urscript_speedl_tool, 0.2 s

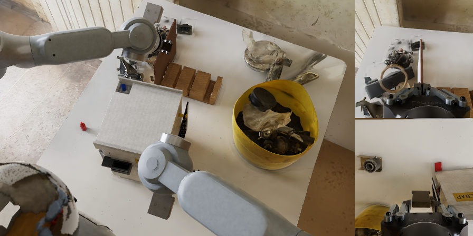R 16 922 311, 12 95 29, -94 1 35, 42. L -41 989 762, 19 83 53, 94 0 -34, 5. Camera 1156, 0 89 46, 100 0 0

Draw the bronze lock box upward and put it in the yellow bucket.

speedl(in_tool([-0.106, -0.087, 0.054, 0.10, -0.07, 0.28]), a=5) # right
rq_move(255) # right
speedl(in_tool([-0.001, 0.003, -0.004, 0.00, 0.00, 0.00]), a=5) # left
rq_move(255) # left
